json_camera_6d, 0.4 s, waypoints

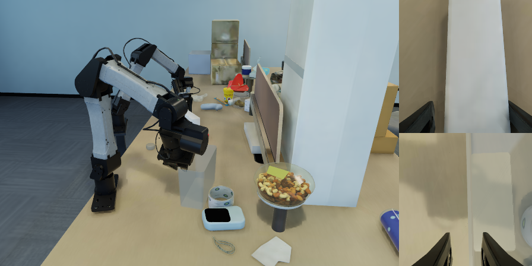R -58 107 915, 11 60 79, 96 14 -24, 28. L -79 -124 1653, 31 94 -18, -88 21 -42, 60. Camera 577, 0 -92 -39
{"right": {"position": [-0.058, 0.107, 0.915], "rotation": [0.258, -0.787, 0.561, 0.960, 0.143, -0.240], "gripper": 0.028}, "left": {"position": [-0.079, -0.124, 1.653], "rotation": [0.360, -0.285, -0.888, -0.881, 0.210, -0.424], "gripper": 0.060}}

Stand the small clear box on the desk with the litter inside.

{"right": {"position": [-0.057, 0.103, 0.915], "rotation": [0.251, -0.783, 0.568, 0.959, 0.124, -0.253], "gripper": 0.014}, "left": {"position": [-0.084, -0.115, 1.647], "rotation": [0.376, -0.294, -0.879, -0.882, 0.178, -0.437], "gripper": 0.045}}
